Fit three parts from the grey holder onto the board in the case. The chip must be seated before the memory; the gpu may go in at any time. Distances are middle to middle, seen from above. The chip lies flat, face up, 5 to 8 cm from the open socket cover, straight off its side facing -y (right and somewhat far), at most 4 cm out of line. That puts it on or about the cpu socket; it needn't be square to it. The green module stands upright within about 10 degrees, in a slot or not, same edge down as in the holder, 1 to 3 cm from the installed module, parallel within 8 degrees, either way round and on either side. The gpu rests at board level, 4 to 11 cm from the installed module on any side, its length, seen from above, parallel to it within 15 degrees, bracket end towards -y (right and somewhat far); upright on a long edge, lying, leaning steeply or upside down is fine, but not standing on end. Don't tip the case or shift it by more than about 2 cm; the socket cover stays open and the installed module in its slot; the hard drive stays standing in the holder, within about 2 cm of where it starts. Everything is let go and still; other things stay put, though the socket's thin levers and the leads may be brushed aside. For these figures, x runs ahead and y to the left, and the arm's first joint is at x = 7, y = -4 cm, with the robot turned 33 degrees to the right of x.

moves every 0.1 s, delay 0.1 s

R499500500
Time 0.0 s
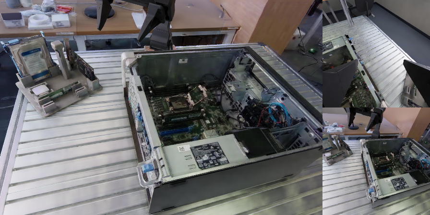C546 R483552349475564428405498531086

R496502499503499502500
R491503497505498505500
R486504496508496507500
R481506496510495509500
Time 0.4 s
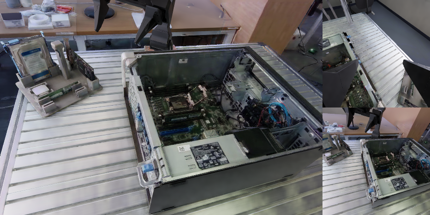C546 R481553348474567430404493529086

R477508496512494510500
R473510496514494510500
R469512496516492511500
R467514497517490511500
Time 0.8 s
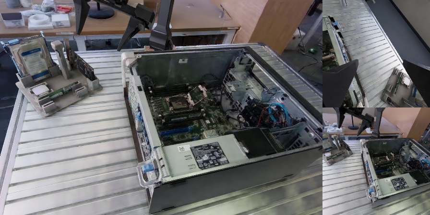C546 R471557347471575441404476517086

R464516499519489510500
R463518501520488509500
R461520504520487508500
R461521506520485506500
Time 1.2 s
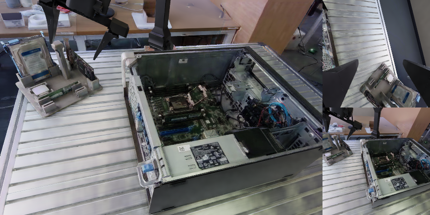C546 R456564347469585458407463494086

R461522508520485505500
R463524510520485503500
R464524513519485501500
R466525515518484499500
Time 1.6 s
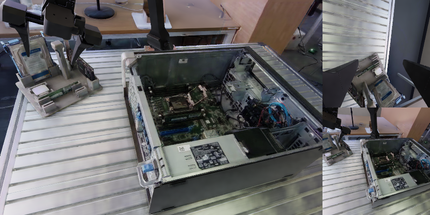C546 R441574351472593476413465464086

R468523515516484498500
R472524516515485498500
R475521517512487497500
R478519516510488497500
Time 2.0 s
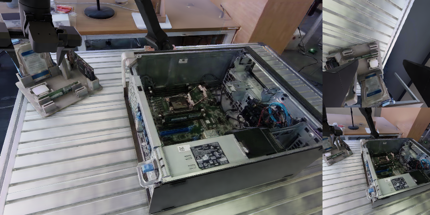C546 R429584358479597492423478440086

R482517514509490496500
R486513511507491497500
R490508509505494498500
R494505506503496499500
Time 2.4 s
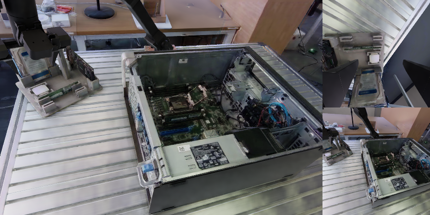C546 R422590364485599500431489429086

R498501502
hold
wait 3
R493515504503501501500
R478546514511502503500
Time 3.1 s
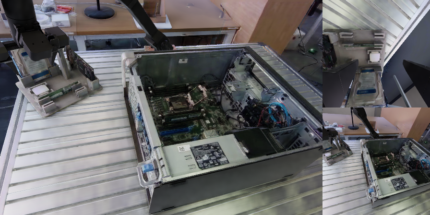C546 R421591365486599501432491427086

R471572525518502504500
R478565525516502503500
R491530512507501501500
R498506502
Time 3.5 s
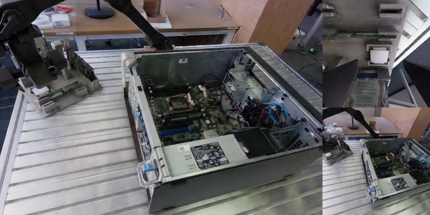C546 R412614373482596521431502428086

hold
hold
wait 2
R499506501500500500471
R498511502500500500471
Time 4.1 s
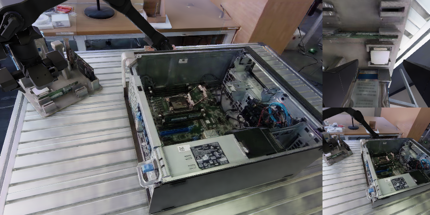C546 R413615373482596521431503428086

R497511503499500501484
R498510503499500501506
R499509502
R499508502
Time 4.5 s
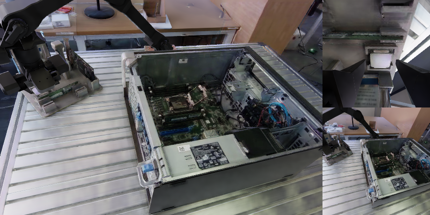C546 R412619374481596520431502428057

R498506501
R498505501
R499504501499500500477
R500502501499500500477
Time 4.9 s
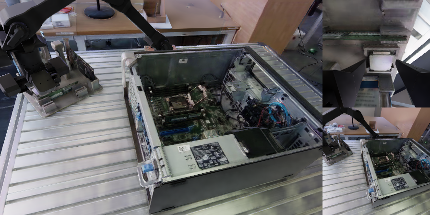C546 R411622375481596520431501428050

R500501501500500500489
R500500500500500500493
R500500500500500500493
R500500500500500500493
R501497500
R501493499
